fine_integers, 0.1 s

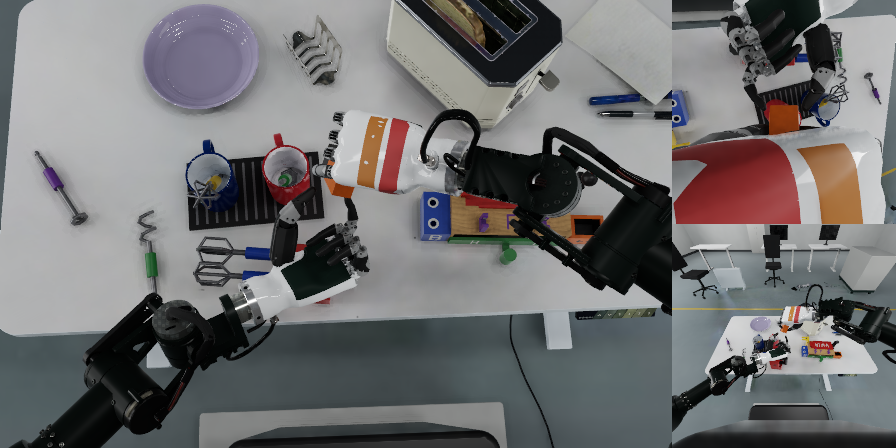R 433 17 301, 0 38 -93, 10 92 38, 24, tips -50 108 195, -57 155 213, -55 106 159, -75 108 152, -96 111 146. L 422 34 261, 96 -19 20, -10 -91 -41, 38, tips 34 106 189, 38 178 197, 42 129 142, 58 138 132, 77 146 123. Camera 166 35 1075, 26 -1 -97, -3 -100 0
43270,1731,30119,-1592,-30567,-5990,2423,-4999,10835,19512,-5700,15484,21298,-5457,10640,15873,-7506,10781,15179,-9553,11128,14585,42216,3373,26134,-17814,5848,-22903,3828,3409,10617,18873,3826,17750,19719,4231,12892,14202,5752,13795,13196,7704,14567,12296

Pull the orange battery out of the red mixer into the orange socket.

43288,-1090,29347,-3029,-29966,-6242,997,-4998,10834,19514,-5700,15477,21297,-5457,10640,15873,-7506,10781,15179,-9553,11128,14585,41526,4553,26618,-16871,6573,-22845,4485,3416,10704,18868,3834,17679,19714,4231,12892,14202,5750,13794,13193,7704,14567,12296
